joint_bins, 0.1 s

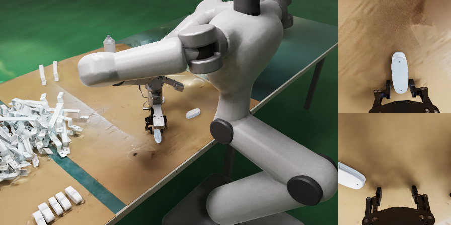R joints 77 -5 -115 -63 -55 -57 31, 373 69 19, 0 0 -100, -79 61 0, 61. L joints -73 40 116 -108 58 -42 -48, 273 144 14, 0 -1 -100, 61 79 -1, 38. Camera -499 892 876, 55 -59 -58, -73 -68 0

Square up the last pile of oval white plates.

128 128 128 128 128 128 128 223 128 135 130 120 131 131 127 167
